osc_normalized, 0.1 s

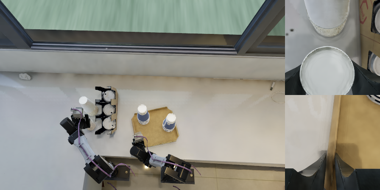R 220 78 26, 81 34 -48, 35 -93 -8, 13. L 319 429 150, 80 2 -60, 4 -100 3, 55. Camera 0 -1 1362, 39 3 -92, 4 -100 -2

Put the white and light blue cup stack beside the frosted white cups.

[0.000, 0.000, 0.000, 0.000, 0.000, 0.000, 1.00, -0.005, 0.003, -0.017, -0.003, 0.014, 0.004, 0.67]
